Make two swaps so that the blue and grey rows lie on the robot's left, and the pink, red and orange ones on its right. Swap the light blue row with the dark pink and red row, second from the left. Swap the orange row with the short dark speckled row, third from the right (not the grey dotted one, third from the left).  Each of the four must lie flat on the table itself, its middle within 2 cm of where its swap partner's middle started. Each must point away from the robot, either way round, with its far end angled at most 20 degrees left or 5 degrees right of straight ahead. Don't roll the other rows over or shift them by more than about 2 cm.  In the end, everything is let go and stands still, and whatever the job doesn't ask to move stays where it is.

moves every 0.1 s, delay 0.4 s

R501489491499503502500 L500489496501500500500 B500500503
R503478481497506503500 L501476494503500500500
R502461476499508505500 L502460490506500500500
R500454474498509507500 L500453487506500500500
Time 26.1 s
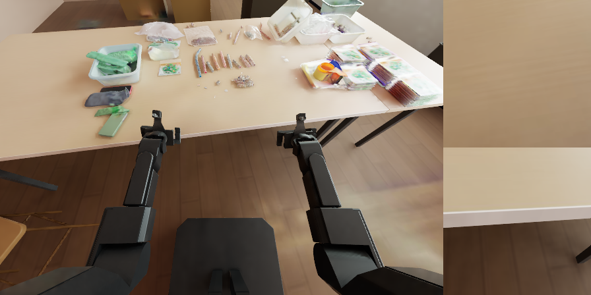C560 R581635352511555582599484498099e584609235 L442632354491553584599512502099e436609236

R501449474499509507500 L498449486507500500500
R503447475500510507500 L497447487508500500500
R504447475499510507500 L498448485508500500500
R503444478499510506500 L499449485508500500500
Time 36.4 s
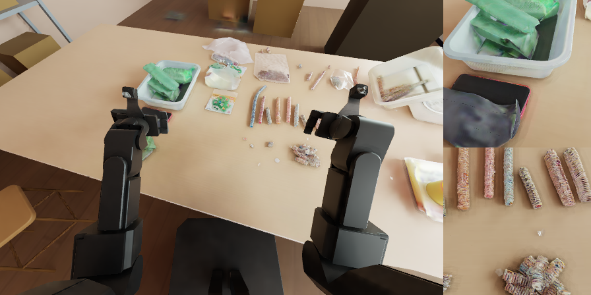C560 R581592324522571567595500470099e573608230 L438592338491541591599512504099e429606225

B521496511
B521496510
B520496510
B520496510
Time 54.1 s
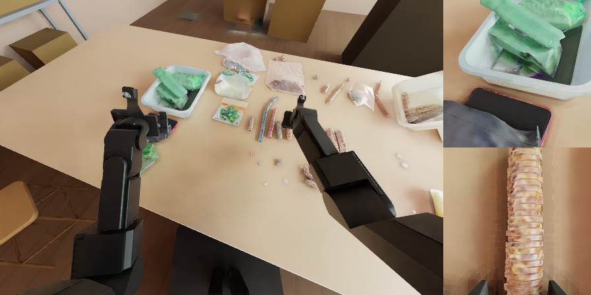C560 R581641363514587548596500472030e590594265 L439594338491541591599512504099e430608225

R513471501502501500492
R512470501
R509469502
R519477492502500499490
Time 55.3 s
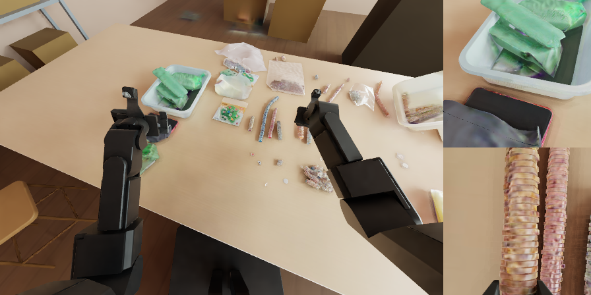C560 R587628356510587548597502475022e600593258 L439594338491541591599512504099e430608225

R533497479
R534497478501499499490
R531498479
R530501481
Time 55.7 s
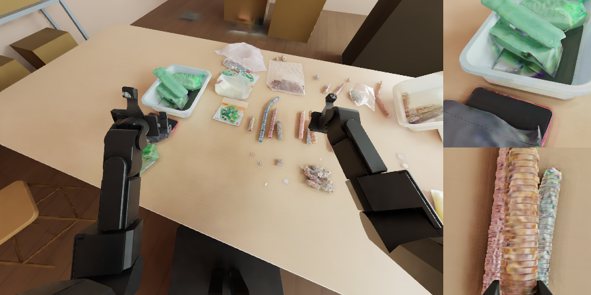C560 R599628349510587548597502477022e608591250 L439594338491541591599512504099e430608225

R523502486
R523502486500500499490
R513504493
R505504502
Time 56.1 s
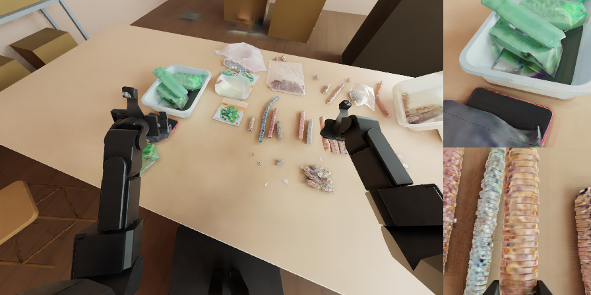C560 R608629342509587548598502479022e614589241 L439594338491541591599512504099e430608225

R500506504
R498504506
R496504505
R498503503
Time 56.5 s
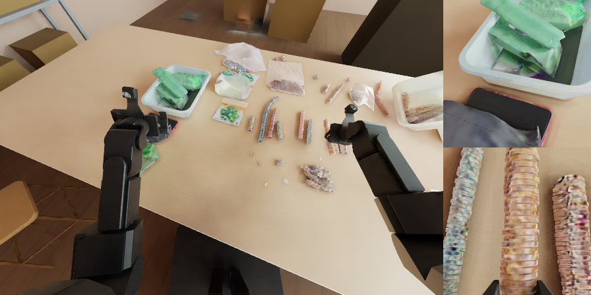C560 R613630339509587549598502479022e616588238 L439594338491541591599512504099e430608225

R499503503
R498504503
R496505504
R498504503
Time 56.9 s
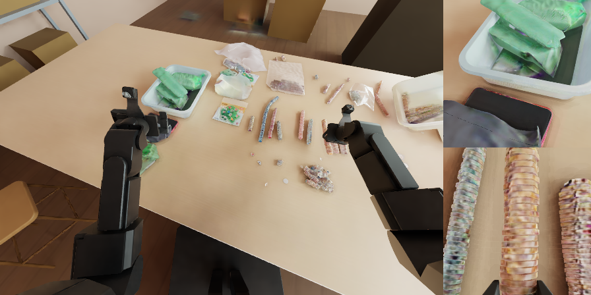C560 R612632340509587549598502479022e615588239 L439594338491541591599512504099e430608225

R501501502
R502499501
R502499501
hold
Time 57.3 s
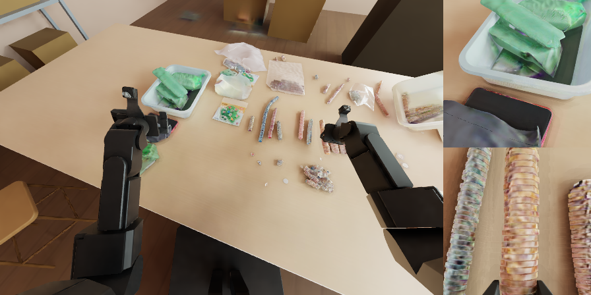C560 R610634341509587549598502480022e614589240 L439594338491541591599512504099e430608225

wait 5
R498506499
R496512498500499499490
R495515499
R495515500
R498511500
R499507501
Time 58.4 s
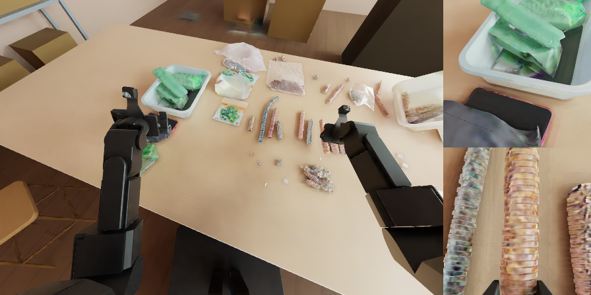C560 R611634342510586549598501479022e614589241 L439594338491541591599512504099e430608225

R498505501
R497506500
R497505500500500501520
R497503500500500501520
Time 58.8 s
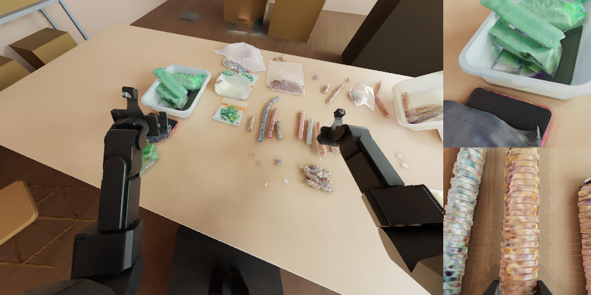C560 R610639342510587549598500479022e612590241 L439594338491541591599512504099e430608225

R501493500500500501514
R504483500
R505474501
R506468502
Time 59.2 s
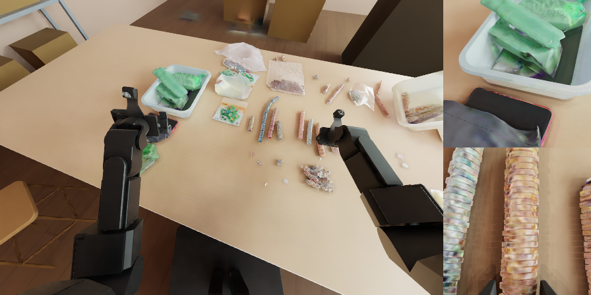C560 R611640342510587549598500479032e612590242 L439594338491541591599512504099e430608225

R506467503
R504468502
R494482509502504500496
R487494514502508500500
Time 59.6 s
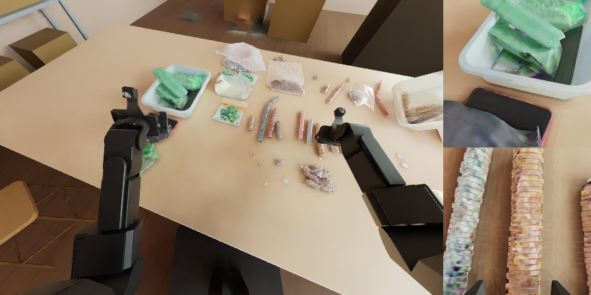C560 R610636342509588547598501480039e613590242 L439594338491541591599512504099e430608225

R482502511500505501500
R479509509499504502495
R490508509499507500495
R490504509499504501500
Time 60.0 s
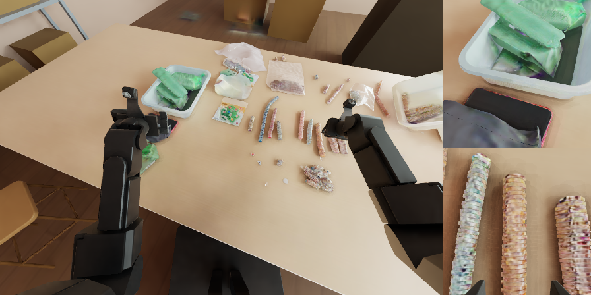C560 R611627344513586549597499475037e614588243 L439594338491541591599512504099e430608225

R489507507
R495510503
R495511503
R494509504
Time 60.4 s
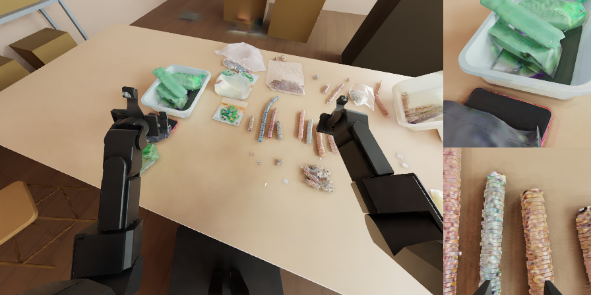C560 R606628349517586548594500467031e608591249 L439594338491541591599512504099e430608225

R495506503
R495507502
R495508502
R494508503
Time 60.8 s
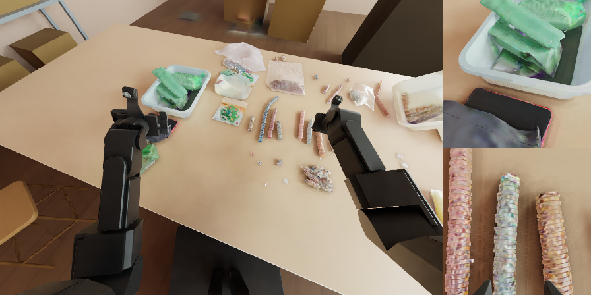C560 R604631351517587547594500466031e606592251 L439594338491541591599512504099e430608225

R495506501
R497503500
R498502499
R498502499
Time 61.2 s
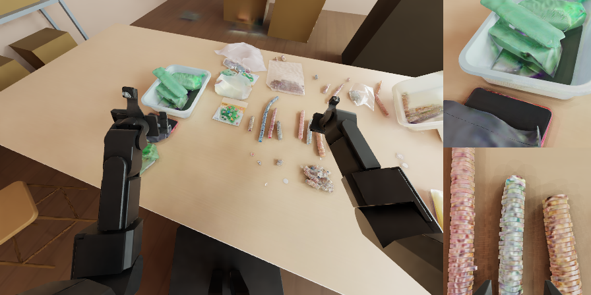C560 R603633352517587547594500466031e605592253 L439594338491541591599512504099e430608225

R498502499
R498502499
R498502499
R498502499
R499502499
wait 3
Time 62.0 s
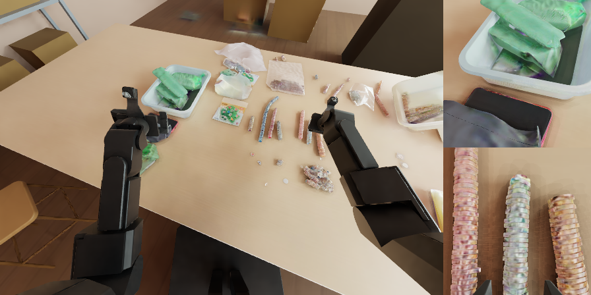C560 R603633352517587547594500466031e604592253 L439594338491541591599512504099e430608225

R498507501
R496514502
R496517501
R498514501
R501508501
R501505502
R499503503
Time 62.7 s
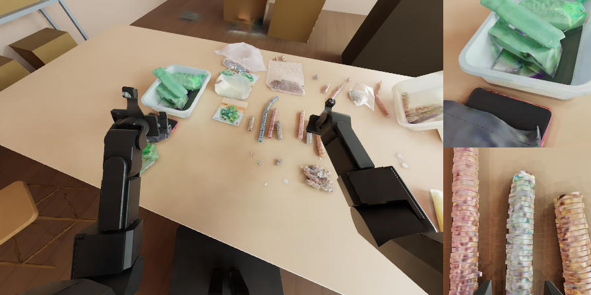C560 R602637353517587547594500466031e603593253 L439594338491541591599512504099e430608225

R499502503
R499501503
R499501502
R498501501500501501479
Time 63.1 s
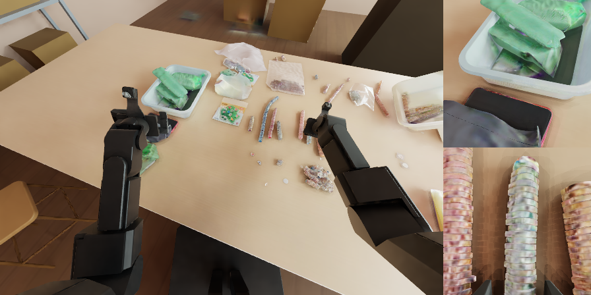C560 R602641353517587546594500466031e602594254 L439594338491541591599512504099e430608225

R498501501500501501479
R503493500500500501490
R509483499500500501493
R511474500501501500493
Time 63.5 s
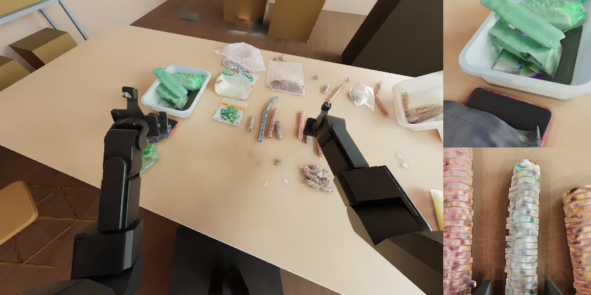C560 R602641353517587547594500466025e601594254 L439594338491541591599512504099e430608225

R514467501502501499493
R513465502503501499490
R512464504504501498490
R496474512503500498490
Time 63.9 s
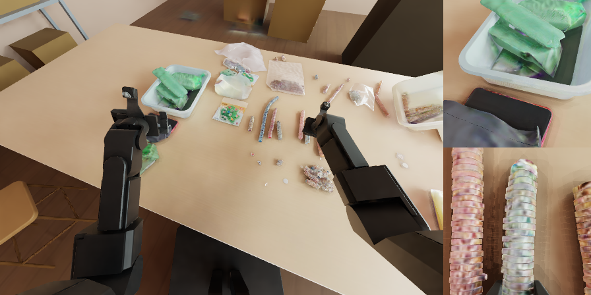C560 R600640353515588545594501467018e602593254 L439594338491541591599512504099e430608225

R483484521503499498490
R480492519502498500490
R475499518500497501490
R479499520
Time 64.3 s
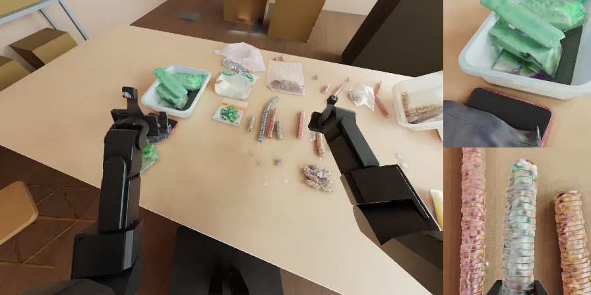C560 R602631352515588545594501466018e604592255 L439594338491541591599512504099e430608225

R482496522501498499490
R482496520
R488501514
R488503512500499500490
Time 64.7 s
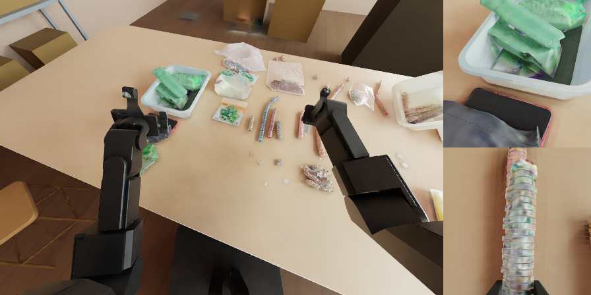C560 R594629359514587546595501469018e600591261 L439594338491541591599512504099e430608225

R491504510
R497505507
R498506505
R497505505
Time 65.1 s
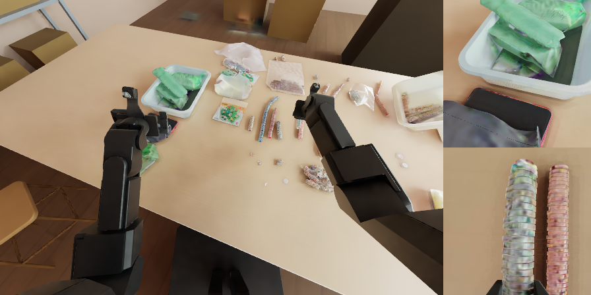C560 R587629366514587547596501471018e595590268 L439594338491541591599512504099e430608225

R497501505
R497500505
R497501505
R496502506
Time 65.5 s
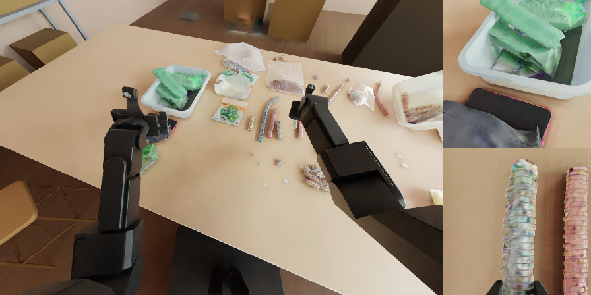C560 R585632368514587547596501471018e593590270 L439594338491541591599512504099e430608225

R497500505
R499498503
R500496503
R500496502
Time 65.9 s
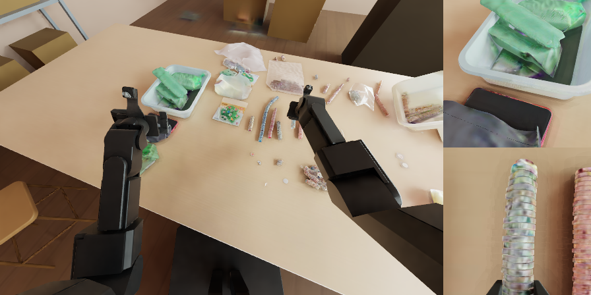C560 R584634369514587547596501471018e592590271 L439594338491541591599512504099e430608225

R500496502
R500496503
R500496502
R500497502
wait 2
R498505501
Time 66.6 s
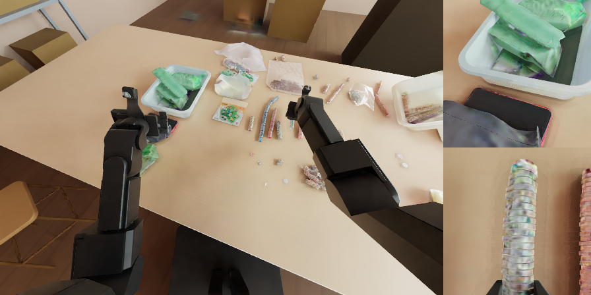C560 R584634370514587547596501471018e591590271 L439594338491541591599512504099e430608225

R497511502
R496515501
R498515500
R500511500
R500508500
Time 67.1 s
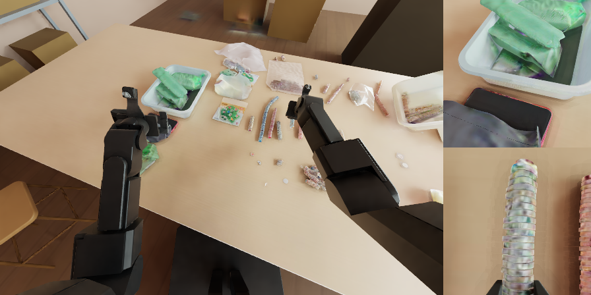C560 R584634371514586549596501471018e591590272 L439594338491541591599512504099e430608225

R499507500
R498507500
R499506499499501501524
R499504500499501501524
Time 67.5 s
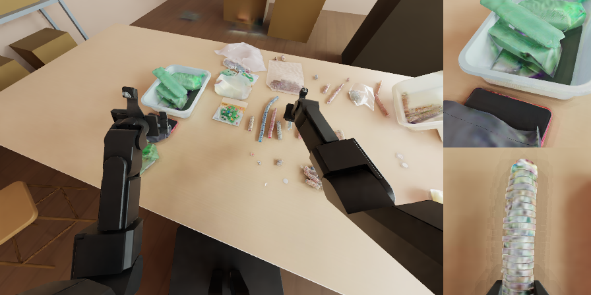C560 R583638371515586548596500471018e589590273 L439594338491541591599512504099e430608225

R503496498500500501518
R508489496
R510482495
R514480494
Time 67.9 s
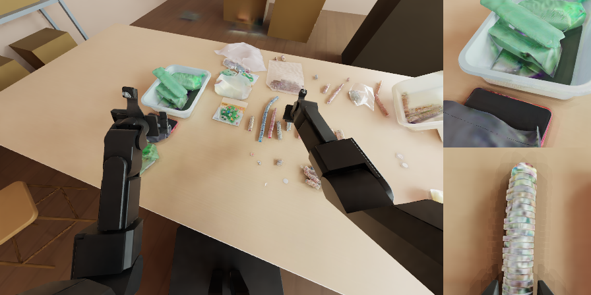C560 R583640372515587548596500471030e589590273 L439594338491541591599512504099e430608225

R513476497
R510473500
R494480504501502499494
R481487506501502498494
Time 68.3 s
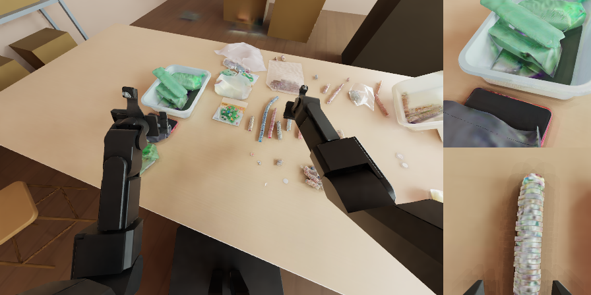C560 R582635372512587548596502473040e590590273 L439594338491541591599512504099e430608225

R465495505500501499500
R468500502
R474504502500499501495
R484504502500502500495
